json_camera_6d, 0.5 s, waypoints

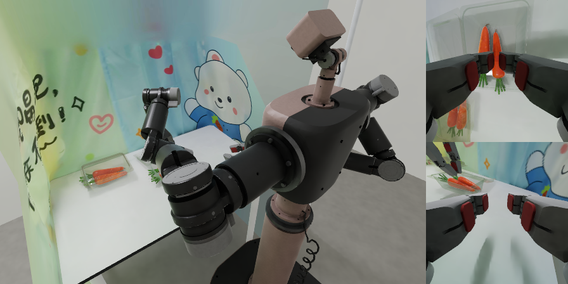R 80 56 1148, -76 0 65, 52 -59 62, 51. L -206 110 1116, 5 64 77, 61 59 -53, 20. Camera 795, 0 -83 -56
{"right": {"position": [0.080, 0.056, 1.148], "rotation": [-0.381, -0.807, -0.452, 0.521, -0.591, 0.616], "gripper": 0.051}, "left": {"position": [-0.206, 0.110, 1.116], "rotation": [0.791, -0.495, 0.360, 0.610, 0.586, -0.534], "gripper": 0.020}}

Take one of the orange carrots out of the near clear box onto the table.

{"right": {"position": [0.080, 0.056, 1.148], "rotation": [-0.382, -0.806, -0.452, 0.521, -0.592, 0.615], "gripper": 0.050}, "left": {"position": [-0.206, 0.110, 1.116], "rotation": [0.791, -0.495, 0.360, 0.610, 0.586, -0.534], "gripper": 0.029}}
